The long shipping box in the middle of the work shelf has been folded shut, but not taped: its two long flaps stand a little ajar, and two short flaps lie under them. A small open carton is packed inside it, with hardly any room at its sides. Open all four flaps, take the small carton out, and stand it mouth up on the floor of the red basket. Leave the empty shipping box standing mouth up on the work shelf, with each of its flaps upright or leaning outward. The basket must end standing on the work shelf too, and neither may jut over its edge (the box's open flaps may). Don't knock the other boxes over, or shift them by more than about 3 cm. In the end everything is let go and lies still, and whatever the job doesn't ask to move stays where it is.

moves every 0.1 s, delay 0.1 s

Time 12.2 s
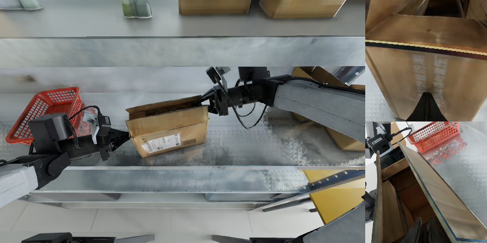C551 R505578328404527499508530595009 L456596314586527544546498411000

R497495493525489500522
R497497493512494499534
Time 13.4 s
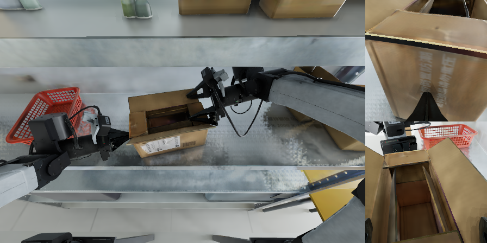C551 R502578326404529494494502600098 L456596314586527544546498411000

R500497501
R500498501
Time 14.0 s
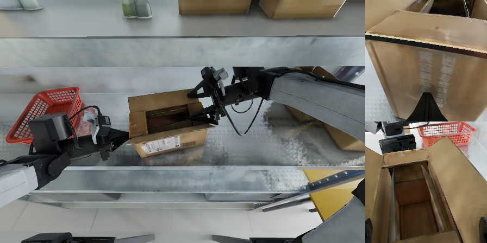C551 R502577326405530495495502600098 L456596314586527544546498411000

hold
R489500497500501499476 L499500498
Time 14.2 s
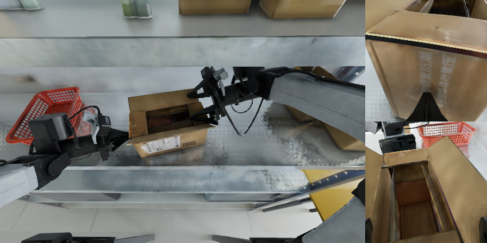C551 R502577326405530495495502600098 L456596314586527544546498411000

R478501495500503497476 L498500497
R469502492500504495463 L498500497
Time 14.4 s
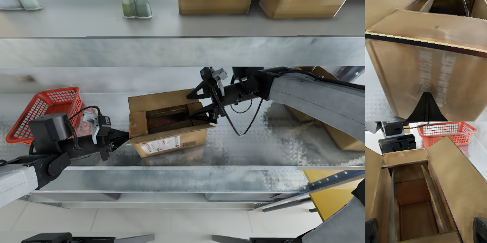C551 R500577326405531495495502600081 L456596313586527544546498411000

R468502492500506495475 L499498498
R470500493500508495462 L499497498
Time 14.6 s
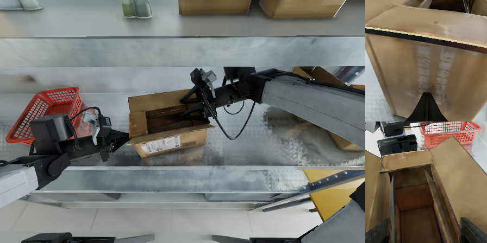C551 R494579324406534494495502600056 L456597313586528543546497411000

R472498495501509495475 L499496499
R473496496502510495462 L499496499
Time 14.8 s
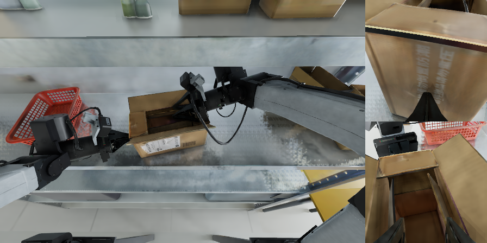C551 R488581323407537495496503600032 L456597313586528543546496411000

R473497496502510495475 L499496499
R477503497502508489492 L499496499
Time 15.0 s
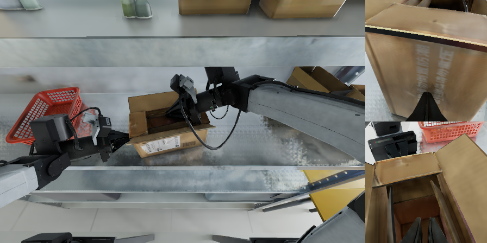C551 R483582321409540498499503600004 L456597313586528543546496411000

R480509499502507483500 L500496499
R482516501501506478500 L500497500
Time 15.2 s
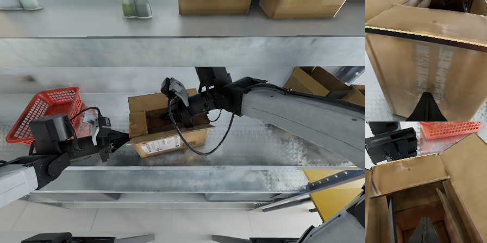C551 R478582319411545500501502600000 L456596313586528543546497411000

R485529501499505474500
R490533498497504479500
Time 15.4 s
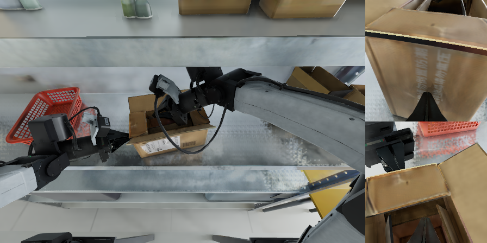C551 R474581319415553502503500600000 L456596313586527543546498411000

R495527498497503485500
R497516498498503492500
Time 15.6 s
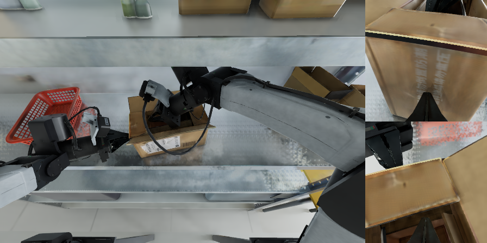C551 R471586318421561502503501600000 L456596313586527543545498411000

R493505500500503496500
R492493500501502504500
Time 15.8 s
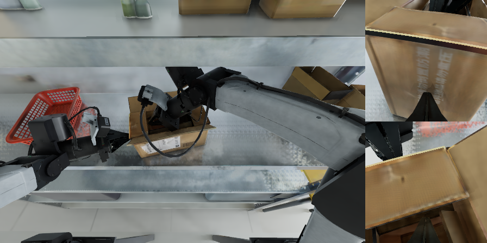C551 R470589318424565502504502600000 L456596313586527543545498411000

R494485501501502509500
R494477503500502515500
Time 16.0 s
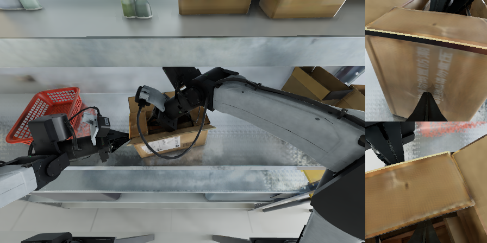C551 R469588317424564502504501600000 L456596313586527543545498411000

R494470501500501520500
R489464498501501521500
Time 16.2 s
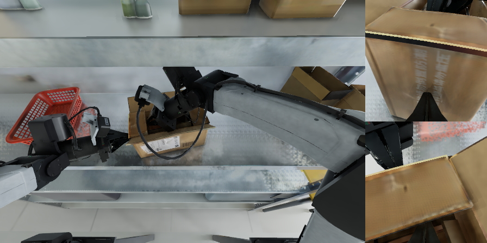C551 R468588318421561503505502600000 L456596313586527543545498411000

R484461496502500522500
R477461494503500519500
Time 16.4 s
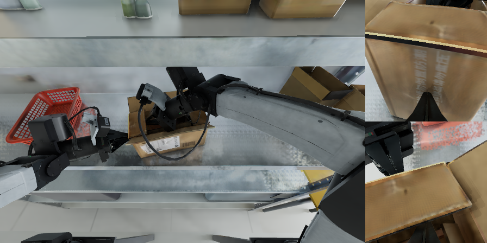C551 R467586318417555503506503600000 L456596313586527543546498411000

R472463489503499517500
R467469485503499514500
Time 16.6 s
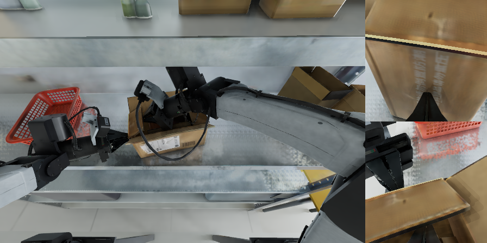C551 R464583318413550504507503600000 L456596313586527543546498411000

R466476484502500512500
R467485488502501508500
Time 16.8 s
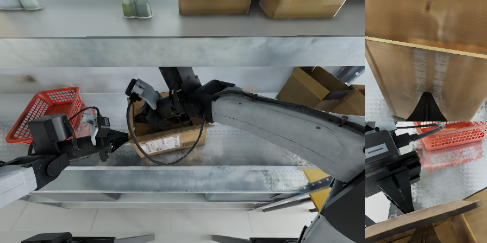C551 R459580315411545503505502600000 L456596313586527543546498411000

R467494493501501505500
R473503500501502501500
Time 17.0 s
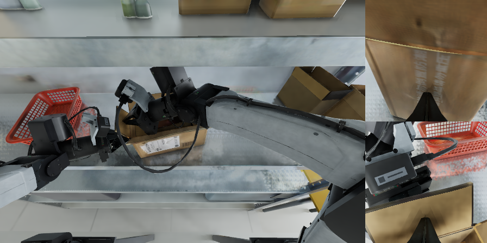C551 R453578311409542502503502600000 L456596313586527543546498411000

R479509504500503498500
R489506505500504498500
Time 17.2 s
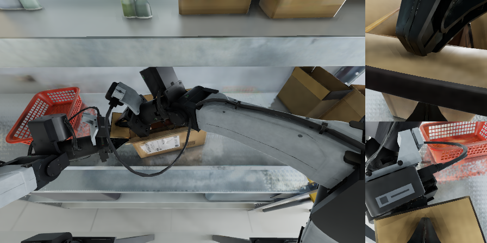C551 R449579310410543502503502600000 L456596313586527543546498411000

R495502505500503499500
R499499505500503500500
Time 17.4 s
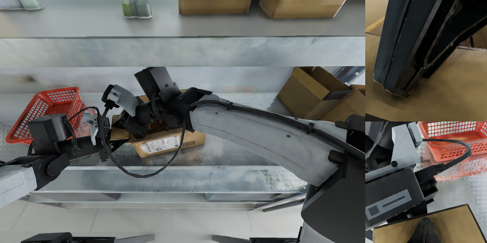C551 R447581310410544502503501600000 L456596313586527543546498411000

R499498505
R499498505
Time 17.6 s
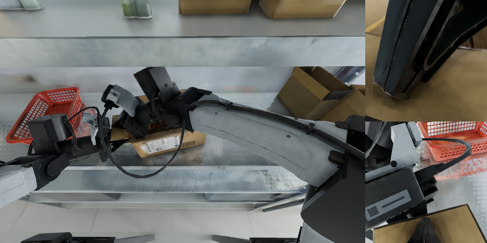C551 R447581310411545503504501600000 L456596313586527543546498411000

R499498504
R499498504
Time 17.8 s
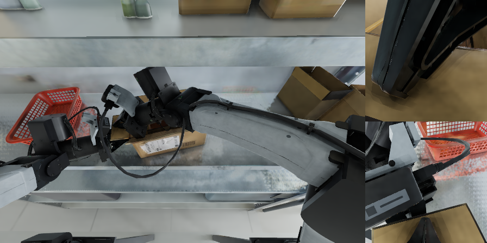C551 R447581311411545503504501600000 L456596313586527544546498411000

R499498503
R499498503
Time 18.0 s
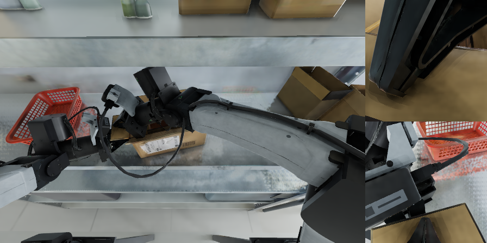C551 R447581311411545504505502600000 L456596313586527544546498411000

R499498502
R499497502
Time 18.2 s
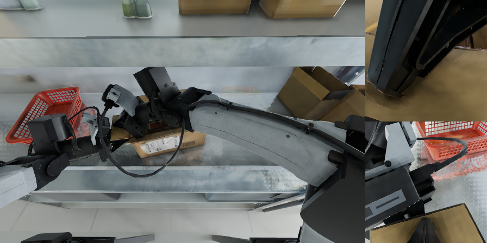C551 R447581311411545504506502600000 L456596313586527544546498411000

R500498501
hold
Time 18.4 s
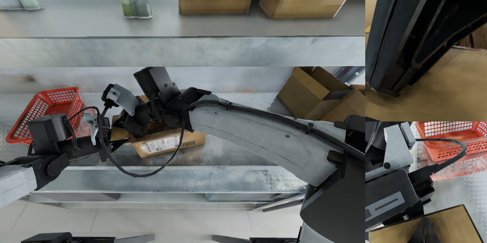C551 R447581311411544504506502600000 L456596313586527544546498411000

hold
hold
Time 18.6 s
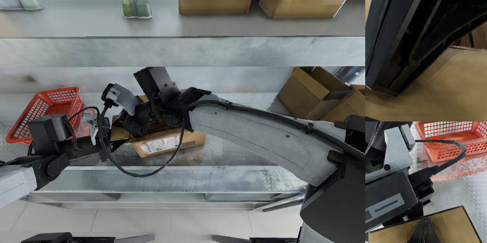C551 R447581311410544504506501600000 L456596313586527544546498411000

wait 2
R521488505500500506500
R542477510501501511500
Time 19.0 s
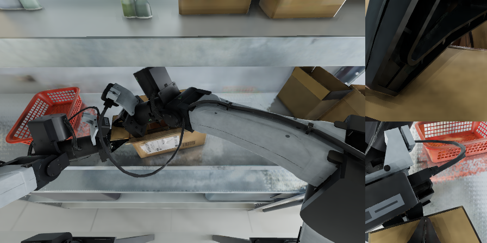C551 R446581312410544504506501600000 L456596313586527544546498411000

R568477515500502511500 L482499496500494500500
R585474519501504509500 L464498493500488500500
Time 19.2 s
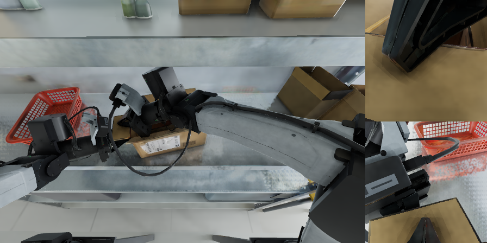C551 R453581314409541505507503600000 L456596313586527544546498411000

R588476517503503509500 L449497488500483500500
R586481511504501507500 L448500482499483499500
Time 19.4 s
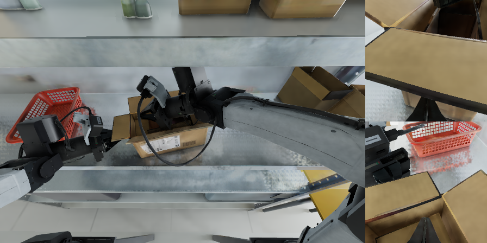C551 R468578320408538511514504599000 L449594314581527552554500416000

R582488506503499506500 L469481484497491499500
R581492505503499505500 L490461487495497498500
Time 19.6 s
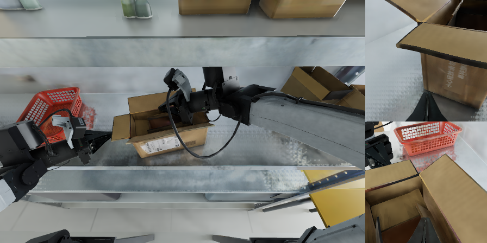C551 R483576324407534516518503598000 L439592312575526562563502423000

R575498503502506504500 L511449492496506499500
R569502500501514504500 L520449494496509499500
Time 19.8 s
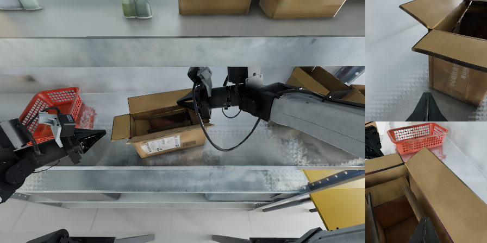C551 R497575329408532521523502597000 L437585312573526563565502424000

R561504499502520504500 L535476496493517500500
R557501503503524505500 L545497499491522500500
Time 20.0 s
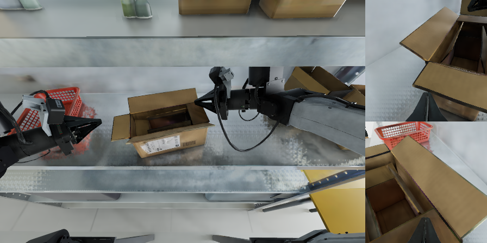C551 R509577330410531529532503595000 L440575313576525560561505421000

R538518505504518504500 L551508503491526501500
R521538505503511502500 L551508503493526502500
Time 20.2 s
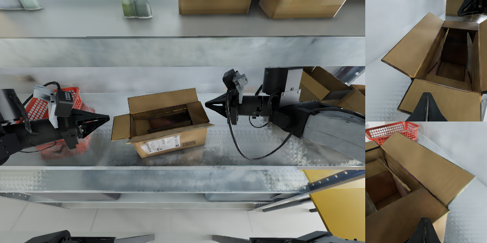C551 R518579330413529540542503591000 L448574314583528548550501413000

R501541499502505501500 L553501504497523504500
R490534495 L555499505499520504500
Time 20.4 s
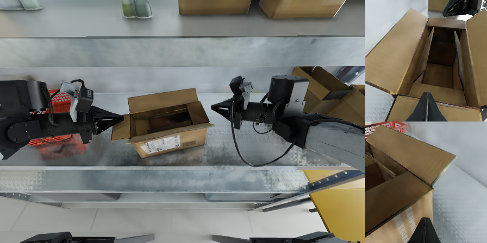C551 R522585331415528545548503588000 L457576316589531535537498407000

R483516492503501501500 L561505507498512506500
R480505490504500501500 L562510512497504507500
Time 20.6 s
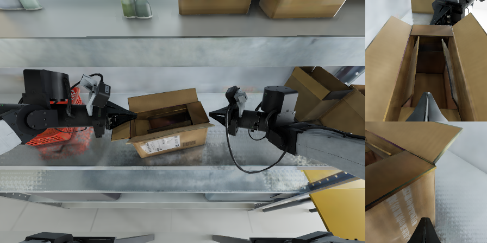C551 R520591330416529546548503587000 L467575316592532524525499403000

R487502493 L562512517497498509500
R494503495 L559510524498495509500
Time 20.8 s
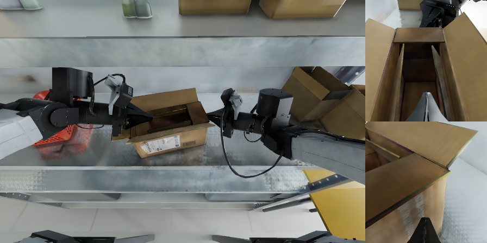C551 R516591329415527545548501588000 L478577316592536517519498402000

R500504497 L544515525498493515500
R501505496 L529521522496493520500
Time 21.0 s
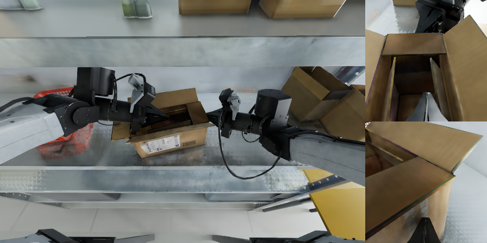C551 R516591329415526546548500588000 L489579318590541515518498402000

R500506495 L517528516495493524500
R500507494 L512535510493494527500
